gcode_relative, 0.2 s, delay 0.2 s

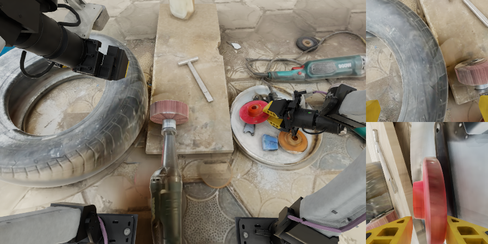R 344 -258 61, 47 72 -51, -27 -44 -86, 29. L 320 194 297, 48 -14 -87, -26 -97 1, 93. Camera 2 -1 625, 48 2 -88, 2 -100 -1

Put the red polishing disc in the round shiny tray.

T1 G91 G1 X-3.7 Y-3.5 Z21.3 A0.7 B0.8 C-0.5 S32.0
T2 G91 G1 X0.0 Y0.0 Z0.0 A0.0 B0.0 C0.0 S94.3
